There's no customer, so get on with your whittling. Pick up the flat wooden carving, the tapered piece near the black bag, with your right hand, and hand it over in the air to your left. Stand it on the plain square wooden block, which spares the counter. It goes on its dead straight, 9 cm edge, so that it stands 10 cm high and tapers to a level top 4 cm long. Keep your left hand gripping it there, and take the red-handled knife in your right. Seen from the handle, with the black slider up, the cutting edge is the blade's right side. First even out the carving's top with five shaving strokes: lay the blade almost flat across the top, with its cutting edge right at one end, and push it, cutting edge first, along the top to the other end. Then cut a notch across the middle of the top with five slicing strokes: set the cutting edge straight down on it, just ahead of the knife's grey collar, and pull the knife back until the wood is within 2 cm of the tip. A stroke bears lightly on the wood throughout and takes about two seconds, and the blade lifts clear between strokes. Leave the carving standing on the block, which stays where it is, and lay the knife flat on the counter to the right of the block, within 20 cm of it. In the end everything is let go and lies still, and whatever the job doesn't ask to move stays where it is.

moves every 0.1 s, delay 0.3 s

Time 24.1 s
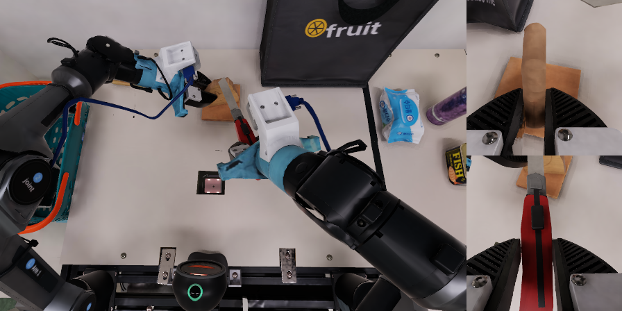C574 R505609287473583549595513530030 L486633327574566512517499401016

R473500526503506504490
R477500520502502502490
R482497514
R485493511503500501490
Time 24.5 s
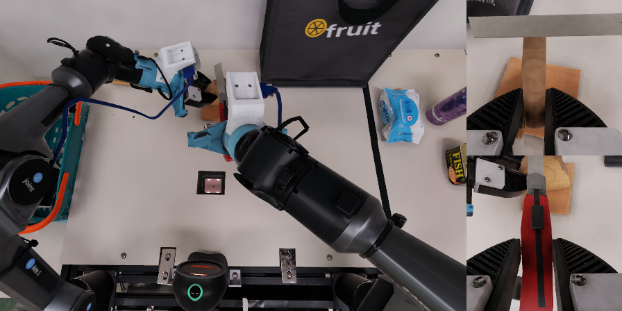C574 R495613297478583552598519512030 L486633327574566512517499401016

R489490508503500502490
R492489506503500502490
R494488505503500502490
R494488505503500502490
